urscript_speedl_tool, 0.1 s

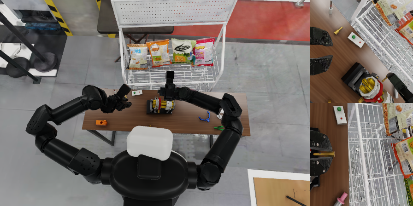R 38 1198 526, -17 90 40, 98 20 -2, 12. L -179 1139 432, 25 89 38, 71 10 -70, 20. Camera 1327, -1 94 35, 100 1 0

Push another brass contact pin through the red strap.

speedl(in_tool([-0.004, -0.037, -0.001, 0.05, 0.00, -0.06]), a=5) # right
rq_move(255) # right
speedl(in_tool([0.000, 0.000, 0.000, 0.00, 0.00, 0.00]), a=5) # left
rq_move(204) # left
